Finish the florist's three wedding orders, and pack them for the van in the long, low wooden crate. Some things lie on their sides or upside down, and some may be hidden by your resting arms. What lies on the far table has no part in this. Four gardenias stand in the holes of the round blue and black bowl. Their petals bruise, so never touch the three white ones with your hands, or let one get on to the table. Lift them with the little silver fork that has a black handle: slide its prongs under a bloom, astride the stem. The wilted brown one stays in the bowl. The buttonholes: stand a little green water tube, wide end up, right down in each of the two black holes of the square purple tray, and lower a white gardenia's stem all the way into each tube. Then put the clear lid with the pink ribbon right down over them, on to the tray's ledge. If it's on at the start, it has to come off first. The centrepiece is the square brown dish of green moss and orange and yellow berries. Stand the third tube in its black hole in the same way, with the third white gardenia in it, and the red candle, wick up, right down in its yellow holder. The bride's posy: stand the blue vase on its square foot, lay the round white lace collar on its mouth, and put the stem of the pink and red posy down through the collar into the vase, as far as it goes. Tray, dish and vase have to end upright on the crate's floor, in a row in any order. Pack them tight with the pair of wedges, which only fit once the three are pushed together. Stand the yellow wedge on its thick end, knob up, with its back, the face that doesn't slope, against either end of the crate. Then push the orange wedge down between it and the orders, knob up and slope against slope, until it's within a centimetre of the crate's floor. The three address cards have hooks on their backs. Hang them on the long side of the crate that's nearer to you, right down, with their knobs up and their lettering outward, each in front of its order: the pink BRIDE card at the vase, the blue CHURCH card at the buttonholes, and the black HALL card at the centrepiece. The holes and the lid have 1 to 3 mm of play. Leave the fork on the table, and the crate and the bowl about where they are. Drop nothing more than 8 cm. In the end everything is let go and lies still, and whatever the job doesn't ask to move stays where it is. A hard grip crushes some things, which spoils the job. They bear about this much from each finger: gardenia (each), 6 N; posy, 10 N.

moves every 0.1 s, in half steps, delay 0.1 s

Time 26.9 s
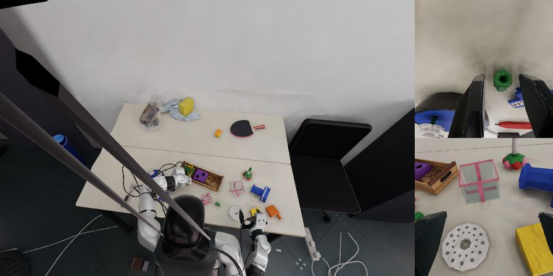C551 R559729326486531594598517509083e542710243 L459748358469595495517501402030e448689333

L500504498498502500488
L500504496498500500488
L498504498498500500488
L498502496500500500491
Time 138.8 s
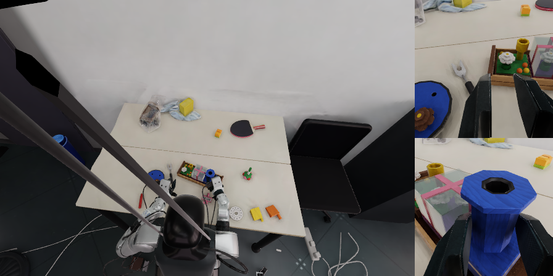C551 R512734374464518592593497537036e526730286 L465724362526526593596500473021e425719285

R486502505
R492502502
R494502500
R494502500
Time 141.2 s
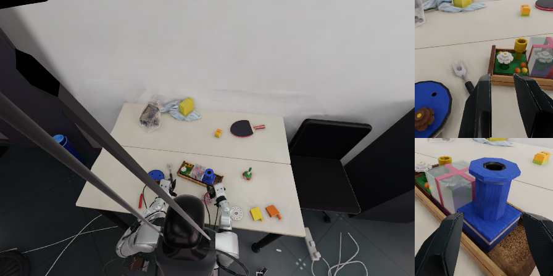C551 R517734363463519591593498538057e528730276 L465724362526526593596500473021e425719285

R610502424496502498500
R614500420496502498500
R616500417494504498500
R617500415492506496500
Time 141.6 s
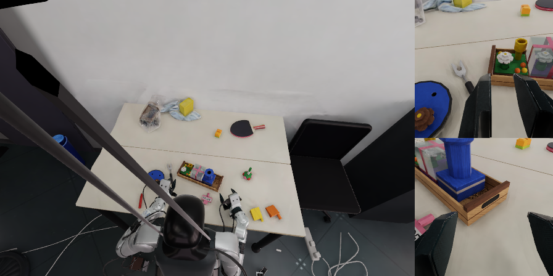C551 R535736350464523590593498538063e536727265 L465724362526526593596500473021e425719285

R619504413490506497500
R621504411490508497500
R623506409488510497500
R621510409486512497500
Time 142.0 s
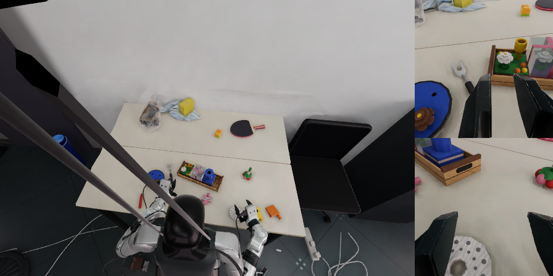C551 R554736335466529589593498537063e542721257 L465724362526526593596500473021e425719285

R619514409484512497500
R600514422486512499500
R581512435488512499500
R550506459494508498500
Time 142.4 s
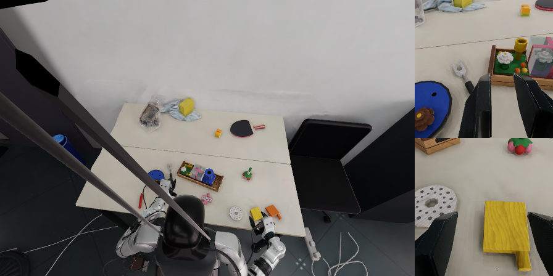C551 R570739322469537588594500533063e547717254 L465724362526526593596500473021e425719285

R531500474496506498500
R519496485
R517494489
R517496489498506498500
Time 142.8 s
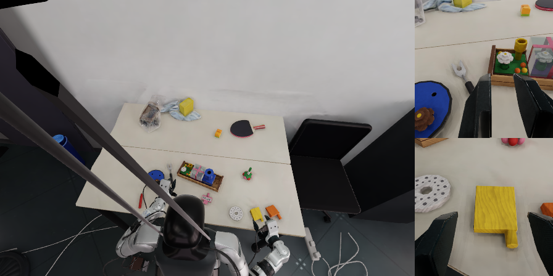C551 R573740320470538588595501532063e548716254 L465724362526526593596500473021e425719285

R515496489498506498500
R512496491
R508498494
R504498498
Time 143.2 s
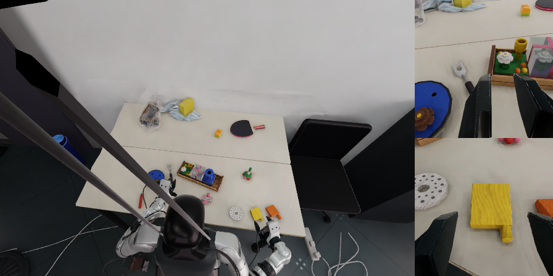C551 R575740318472539588595501530063e549716254 L465724362526526593596500473021e425719285

hold
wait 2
R497518512
R491536525
R490546529
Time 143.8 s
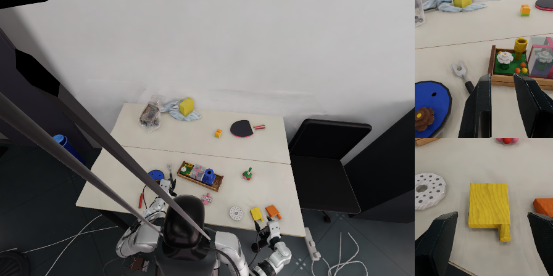C551 R575740319472538588596500530063e549716254 L465724362526526593596500473021e425719285

R489548523
R491538517
R491530513
R492518506
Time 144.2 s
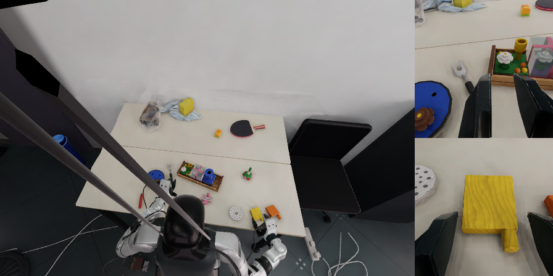C551 R574747323473539588596500529063e548719258 L465724362526526593596500473021e425719285

R492512504
R494506504500498500470
R494506504500498500470
R494504504500498500483
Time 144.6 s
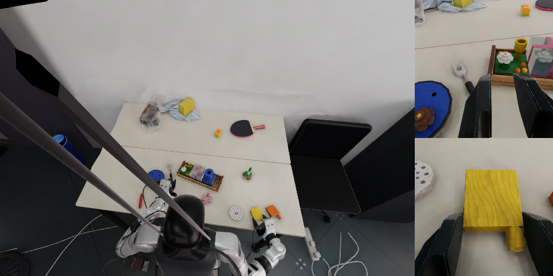C551 R574748323473539588596500529049e548719259 L465724362526526593596500473021e425719285

R494504504500498500486
R494504502498498500486
R496504502498498500486
hold
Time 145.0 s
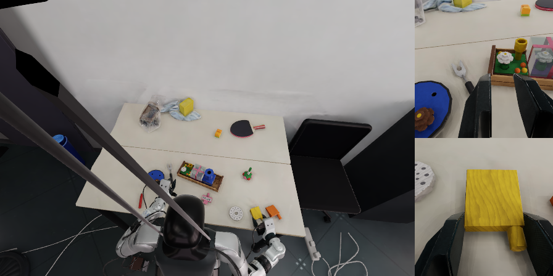C551 R574748324472539588595500530048e548719259 L465724362526526593596500473021e425719285

hold
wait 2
R500482498
R500462498
R495444518492492494490
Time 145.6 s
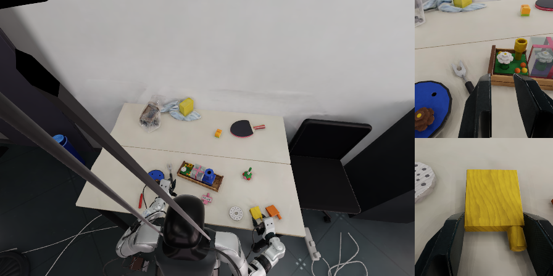C551 R573748324472540587595501530048e549719259 L465724362526526593596500473021e425719285

R492428542485484487490
R476434571462468474490
R459450588442458465490
R445464589429458456490
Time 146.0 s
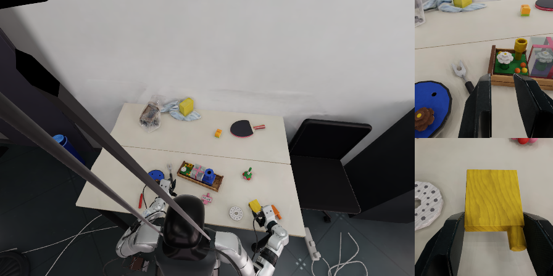C551 R571738332465558574589497545048e557711263 L465724362526526593596500473021e425719285

R440480575425466452490
R437492552425474448490
R440502533425476444490
R446518509427482442490
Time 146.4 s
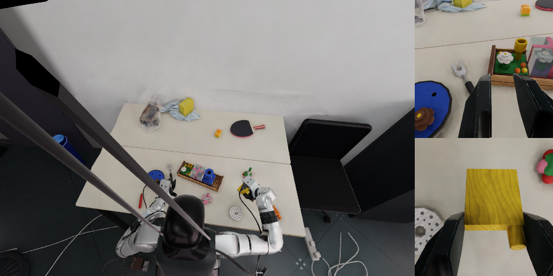C551 R557729350474589537573493568048e569694290 L465724362526526593596500473021e425719285

R460526496433486440490
R467530486441490439490
R471522490450492439490
R478516493465496446490
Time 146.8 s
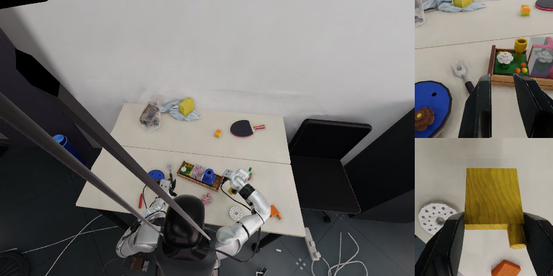C551 R546732351504600498560499580048e558684314 L465724362526526593596500473021e425719285

R482510495473498453490e417468557
R494518498486502473490e448488533
R498528502495502486490
R504528508
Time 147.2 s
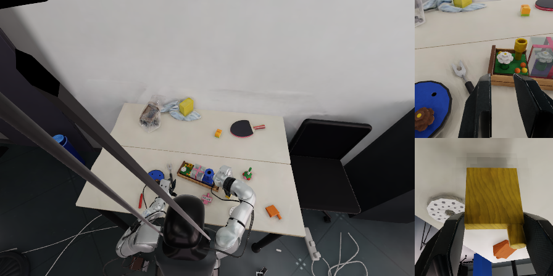C551 R542737348529594482557499582048e546681324 L465724362526526593596500473021e425719285

R497520512
R495508518506502502490
R495506518506498502490
R495504516506496502490
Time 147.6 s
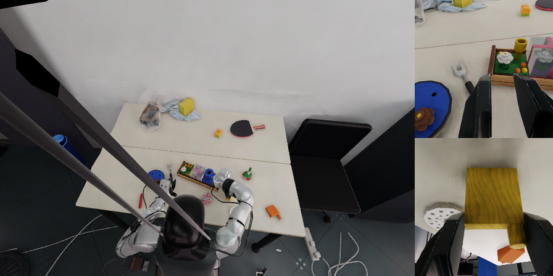C551 R543741348529594480560498580048e545685325 L465724362526526593596500473021e425719285

R495504512504494502490e494492502
R495502512504492500490e492492504
R497504510504492500490
R497504512504492500490
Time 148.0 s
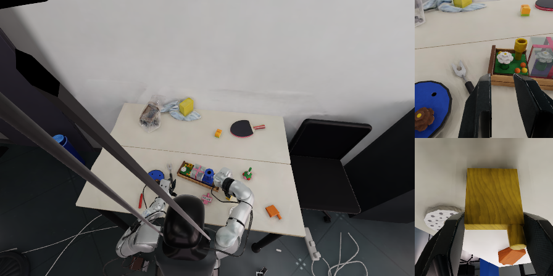C551 R543741348528594481561498580048e545684325 L465724362526526593596500473021e425719285

R497502512504494500490
R497502512502494500490
R497502510502494500490
R497502510504492500490
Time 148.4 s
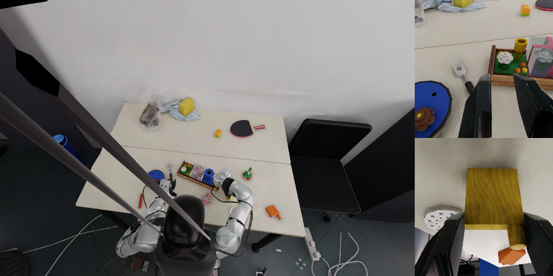C551 R543741348528594481561498579048e545684325 L465724362526526593596500473021e425719285

R497502510504492500490
R497502512504494500490
R497502510
R497502510502494500490
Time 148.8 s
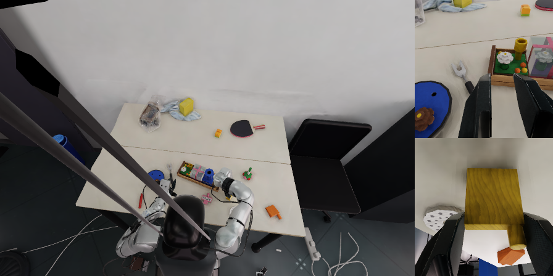C551 R543741348528594481560498580048e545684325 L465724362526526593596500473021e425719285

R497502510502494500514
R497502510502494500509
R495498510
R495490514506500502500
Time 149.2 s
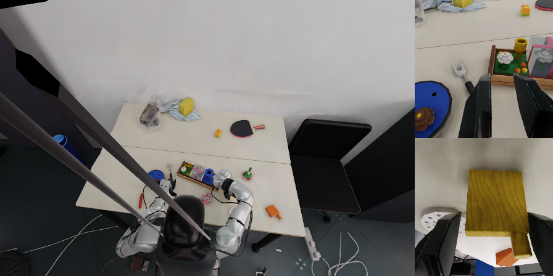C551 R543743348529594480558499582057e545685325 L465724362526526593596500473021e425719285

R495490514506500502500
R495494510
R498496506
R496484504
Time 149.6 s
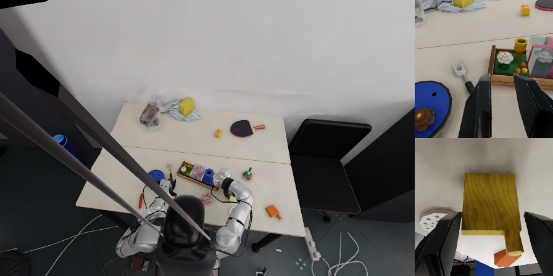C551 R542742349529594482558498581056e544683325 L465724362526526593596500473021e425719285

R496472504
R494450502
R494436498
R506442498507502522500
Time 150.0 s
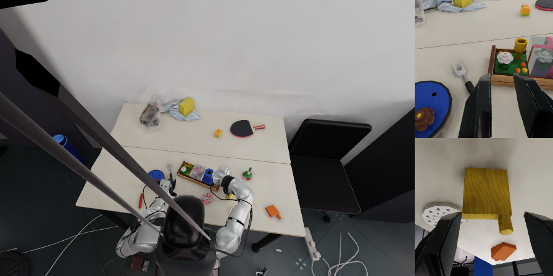C551 R541735351529595485557495582056e545680325 L465724362526526593596500473021e425719285

R522458493516504541500
R520474495527502553471e592484431
R504480502533496552471e578496428
R492488500529494548484
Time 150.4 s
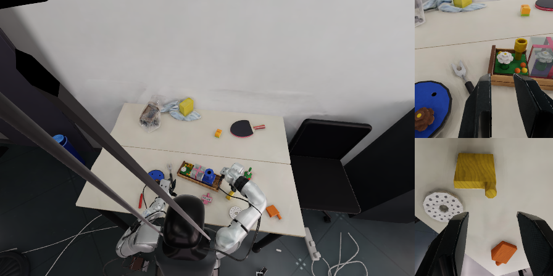C551 R546727351508600496562498578036e556674317 L465724362526526593596500473021e425719285

R494490502528494538500
R488488507519494523500
R488492505511496511500
R490498503502498504500
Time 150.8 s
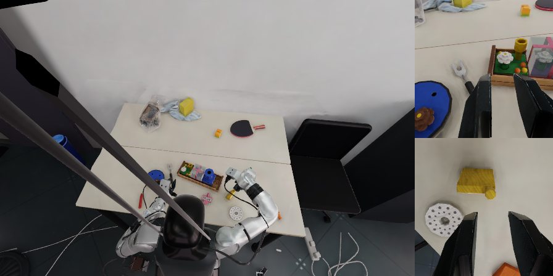C551 R547725351488599510562500579028e563675308 L465724362526526593596500473021e425719285

R496502498
R500502496
R498502496
hold
hold
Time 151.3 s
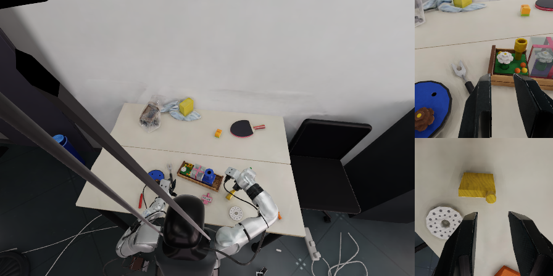C551 R546725351487599511561500579028e563675308 L465724362526526593596500473021e425719285

hold
hold
R498524502500502502500
R496546506500506502500
R494550508
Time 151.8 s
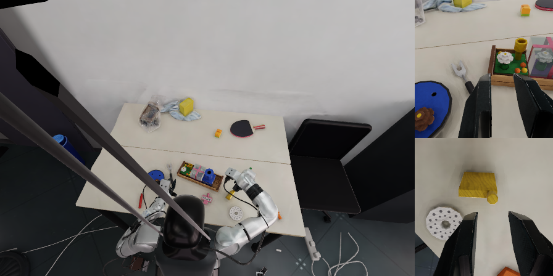C551 R546728351487599509562501579028e564677308 L465724362526526593596500473021e425719285

R497538512
R499526510
R500520508
R500512506
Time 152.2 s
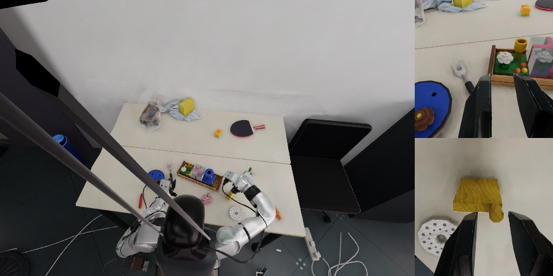C551 R545735352487599510563501578028e563681309 L465724362526526593596500473021e425719285

R500506504
R500500504502500500472
R500500502500500500472
R500500502500500500487
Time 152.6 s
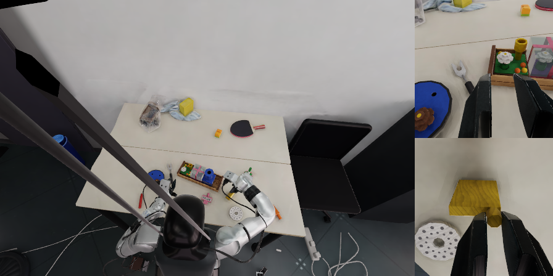C551 R545737352487599510563500578013e563682309 L465724362526526593596500473021e425719285

R500500502500500500489
R500500502500500500489
R500500500500500500489
hold
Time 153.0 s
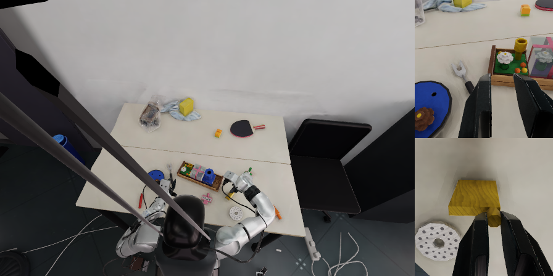C551 R545737352486599510563501577012e563682309 L465724362526526593596500473021e425719285

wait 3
R500482500
R500466500
R493450510500496500490
R487448519500492500490
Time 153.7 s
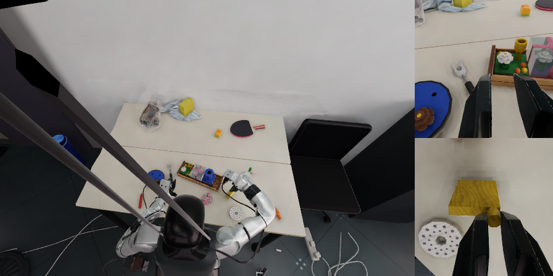C551 R544733353486598511562501578012e562680310 L465724362526526593596500473021e425719285

R466450542500482500490
R451454559498472500490
R446468565498470498490
R455482563500476496490
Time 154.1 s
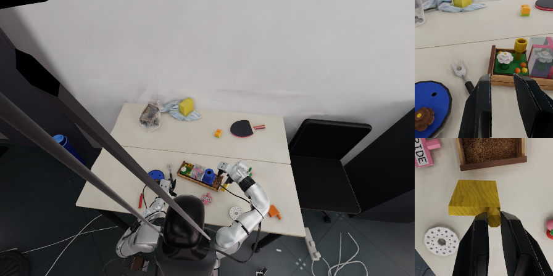C551 R535724361483598509550501586012e556676317 L465724362526526593596500473021e425719285

R463496552500482496490
R469500546502486496490
R486510529502492496490
R497518518
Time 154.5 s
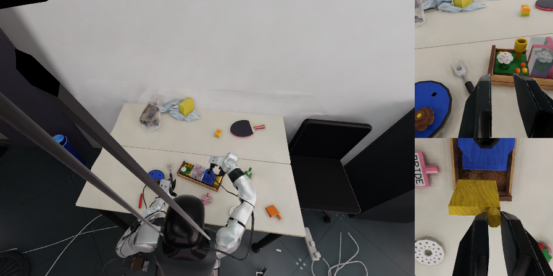C551 R526724369483598506538501592012e545676324 L465724362526526593596500473021e425719285

R504512508
R504508504
R504500504
R504500502
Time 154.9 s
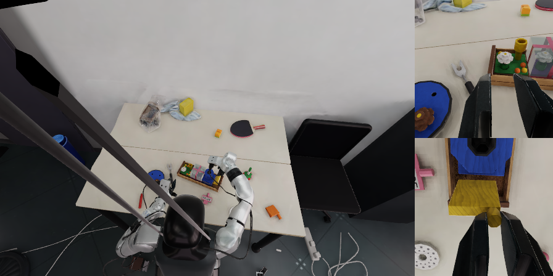C551 R526726371483598505537501593012e543677325 L465724362526526593596500473021e425719285

R504500502
R504500502
R504498502
hold
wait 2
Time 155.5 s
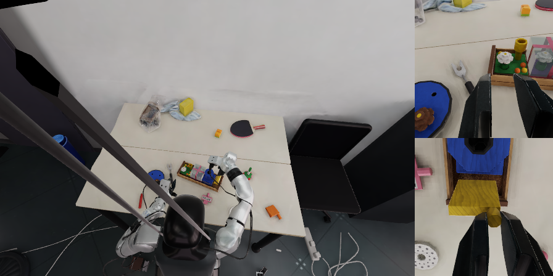C551 R526726371484599506538501593012e543677325 L465724362526526593596500473021e425719285

hold
R502502500
R502504500
R502506500
R500510500
R500510500
R498508500
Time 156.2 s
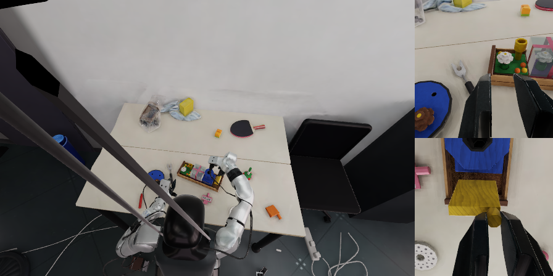C551 R527727371484599506538500592012e544678325 L465724362526526593596500473021e425719285

R496508500
R496508500
R496512498
R496516500
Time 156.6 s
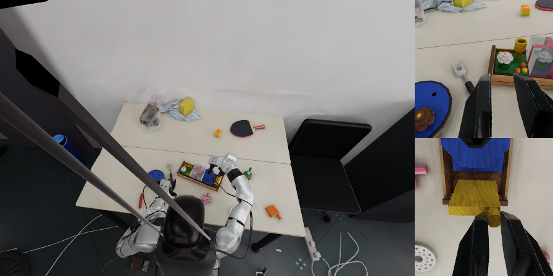C551 R527728371485599506538500592012e544678325 L465724362526526593596500473021e425719285

R494518498
R494518498
R494518500
R494518498
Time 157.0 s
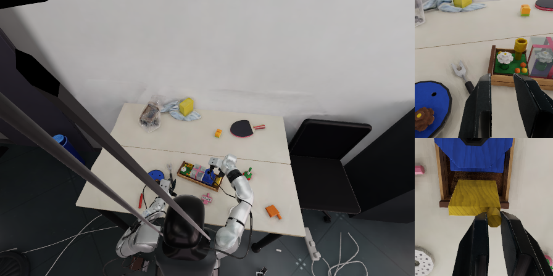C551 R527731371485599506538500592012e544680325 L465724362526526593596500473021e425719285

R496518500
R496516500
R496518498
R494518498
